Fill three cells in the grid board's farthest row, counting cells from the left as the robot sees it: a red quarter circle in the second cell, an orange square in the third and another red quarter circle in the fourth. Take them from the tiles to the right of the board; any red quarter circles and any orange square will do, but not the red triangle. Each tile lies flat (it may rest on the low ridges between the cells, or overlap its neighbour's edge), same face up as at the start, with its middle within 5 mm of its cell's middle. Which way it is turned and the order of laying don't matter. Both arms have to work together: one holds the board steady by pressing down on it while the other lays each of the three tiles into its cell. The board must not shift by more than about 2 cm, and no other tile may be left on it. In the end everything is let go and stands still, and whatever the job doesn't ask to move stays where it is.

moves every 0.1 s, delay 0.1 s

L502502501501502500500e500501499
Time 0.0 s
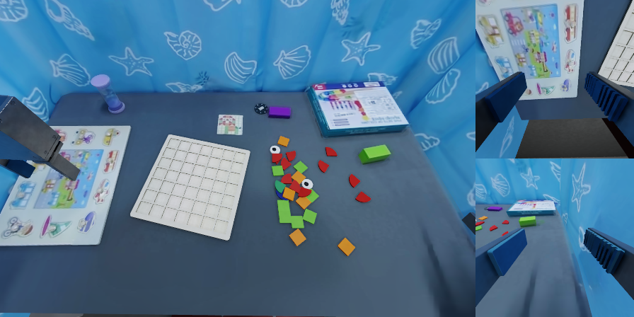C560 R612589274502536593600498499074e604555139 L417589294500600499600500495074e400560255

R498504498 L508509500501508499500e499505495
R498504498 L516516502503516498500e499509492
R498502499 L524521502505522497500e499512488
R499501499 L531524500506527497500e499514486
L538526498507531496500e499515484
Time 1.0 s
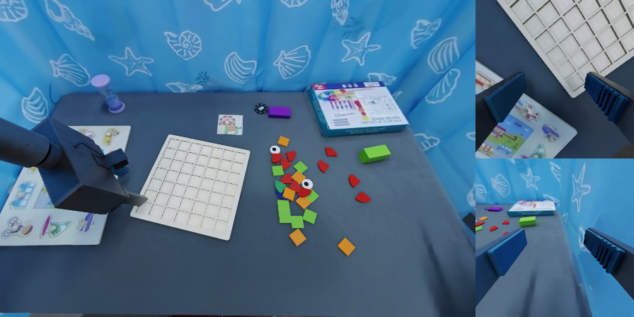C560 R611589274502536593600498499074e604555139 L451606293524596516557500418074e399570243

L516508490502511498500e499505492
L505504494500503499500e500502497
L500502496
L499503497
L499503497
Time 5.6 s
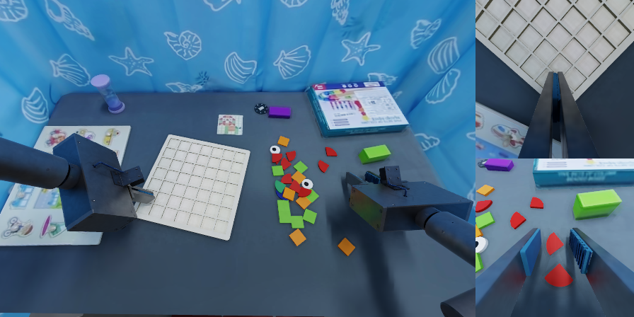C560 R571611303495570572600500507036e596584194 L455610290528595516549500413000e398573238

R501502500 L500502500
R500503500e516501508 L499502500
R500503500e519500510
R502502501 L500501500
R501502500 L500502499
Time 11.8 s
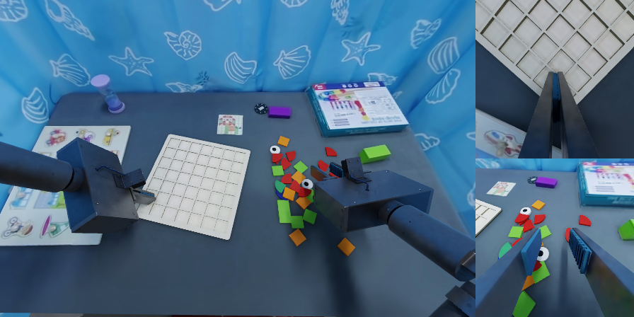C560 R554603301486568572598502517035e604583211 L455613290528595517549501413000e397573236

R513500493e504500496
R502501498
hold
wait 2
R502500505501501500500e498500501
R505500516503506500500e492500501
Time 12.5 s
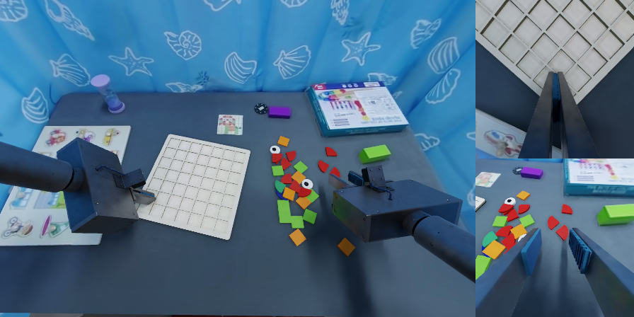C560 R557603300489569571599501515035e605584208 L455613290528595517549501413000e397573236

R507501529505511501500e483501502
R508502536507513501500e477500501
R508504536508513500500e475500500
R506506531507511500500e475499500
R502507524506509500500e477498500
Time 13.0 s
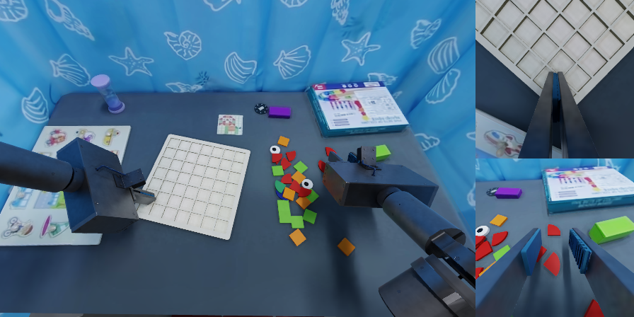C560 R562606316506560579600501492035e596583209 L455613290528595517549501413000e397573236

R499506518505506499500e480498500
R498504510502503499500e488498500
R499501503e495499501
hold
hold
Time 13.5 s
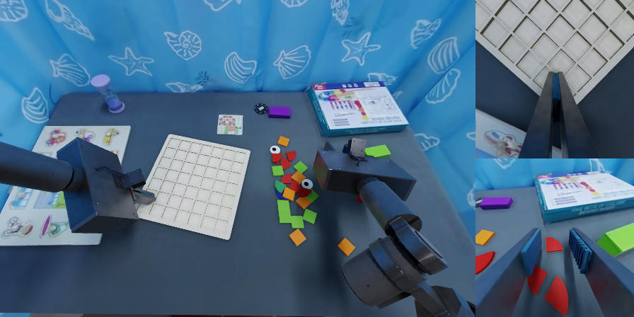C560 R562608321511557581599501486035e589583209 L455613290528595517549501413000e397573236

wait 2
R500502501
R500504501
R500504501
R500504501e514501508
R501504500e516500510
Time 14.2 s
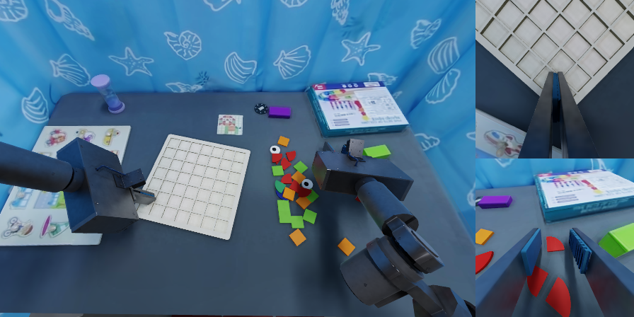C560 R561609322511557582599502486035e590583210 L455613290528595517549501413000e397573236

R502504501
R500503501
R500503501
R500503501e509500505
R500503500e511500507
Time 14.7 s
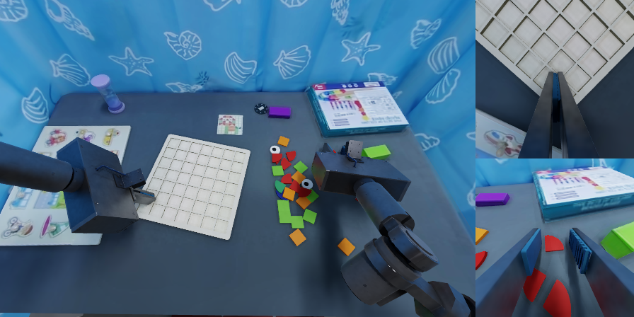C560 R562611322511557582599501486035e594583212 L455613290528595517549501413000e397573236

R501504501
R501504501
R500503500
R500502500
hold
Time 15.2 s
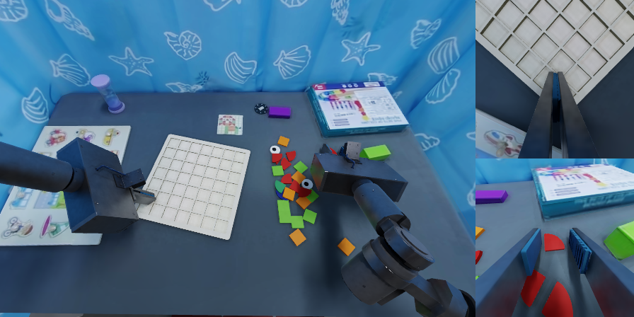C560 R562613322511557582599501486035e596583214 L455613290528595517549501413000e397573236

Re505500503
Re505500503
hold
hold
hold
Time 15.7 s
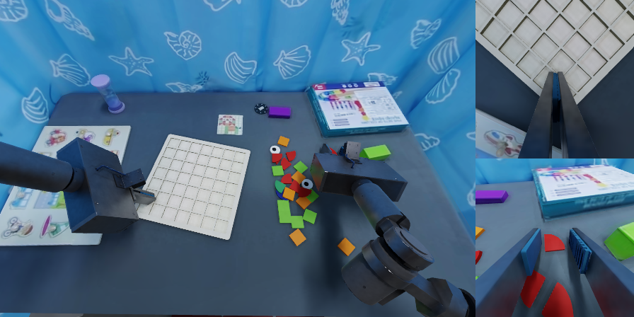C560 R562613323511557582599501486035e597582215 L455613290528595517549501413000e397573236

R500500500500500500464
R500501500500500500464
R500500500500500500478
R500500500500500500478
R500500500500500500478
R500494500
R500488500
